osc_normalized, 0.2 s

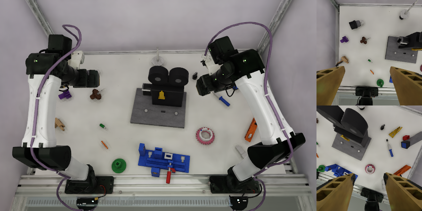R 294 -184 302, 32 13 -94, 32 -95 -2, 57. L 315 297 314, 41 0 -91, 1 -100 0, 93. Camera -159 -4 966, 49 2 -87, 0 -100 -2

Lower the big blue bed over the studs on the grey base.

[-0.031, 0.114, -0.058, -0.017, 0.028, 0.095, -0.22, 0.000, 0.000, 0.000, 0.001, 0.000, -0.003, -1.00]
